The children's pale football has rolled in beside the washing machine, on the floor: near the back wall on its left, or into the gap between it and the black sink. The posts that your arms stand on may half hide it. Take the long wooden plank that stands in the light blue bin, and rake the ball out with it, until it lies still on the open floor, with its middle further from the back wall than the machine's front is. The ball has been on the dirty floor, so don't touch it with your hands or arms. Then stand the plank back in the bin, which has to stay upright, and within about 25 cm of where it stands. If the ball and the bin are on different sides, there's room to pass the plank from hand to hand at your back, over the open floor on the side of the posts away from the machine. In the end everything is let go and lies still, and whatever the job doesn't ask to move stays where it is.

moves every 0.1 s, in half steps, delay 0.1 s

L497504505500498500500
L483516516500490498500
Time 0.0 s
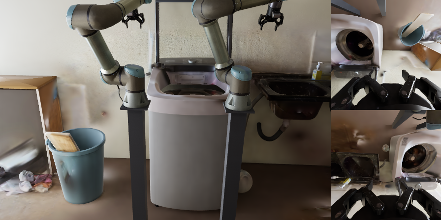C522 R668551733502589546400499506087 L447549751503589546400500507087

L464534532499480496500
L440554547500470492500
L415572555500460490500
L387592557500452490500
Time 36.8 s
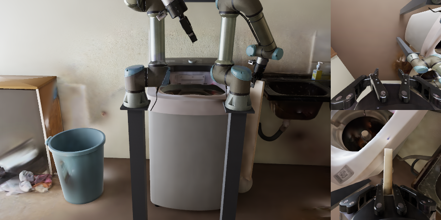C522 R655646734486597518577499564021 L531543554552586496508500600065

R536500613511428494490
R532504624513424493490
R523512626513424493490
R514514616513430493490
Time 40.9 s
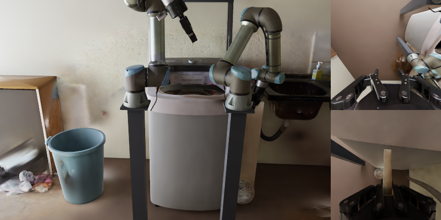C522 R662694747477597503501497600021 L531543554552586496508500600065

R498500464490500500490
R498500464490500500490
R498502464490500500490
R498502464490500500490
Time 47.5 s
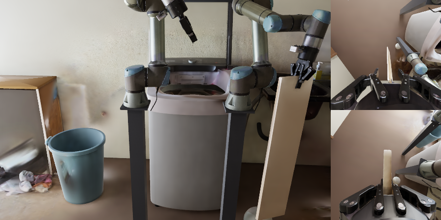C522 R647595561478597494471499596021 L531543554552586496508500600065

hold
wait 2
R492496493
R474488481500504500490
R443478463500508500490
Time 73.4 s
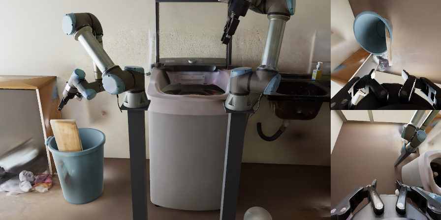C522 R560545552467594503507499600066 L324672698446579528487524404087

done
